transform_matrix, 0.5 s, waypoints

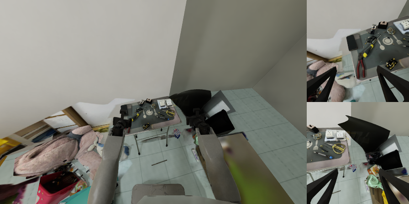R 599 -274 247, 80 -6 -60, 2 -99 12, 89. L 587 289 240, 77 10 -63, -2 -98 -18, 89. Base. Camera 160 59 970, 64 -1 -77, -1 -100 1
right matrix: 0.604 0.019 0.797 0.599 0.110 -0.992 -0.060 -0.274 0.789 0.124 -0.601 0.247; gripper: 0.089
left matrix: 0.633 -0.022 0.774 0.587 -0.151 -0.984 0.095 0.289 0.759 -0.177 -0.626 0.240; gripper: 0.089
base: 0.000 0.000 0.000

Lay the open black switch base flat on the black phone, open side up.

right matrix: 0.603 0.019 0.797 0.600 0.110 -0.992 -0.060 -0.273 0.790 0.124 -0.601 0.248
left matrix: 0.633 -0.023 0.774 0.587 -0.152 -0.984 0.095 0.289 0.759 -0.177 -0.626 0.240
base: 0.025 0.002 -0.010
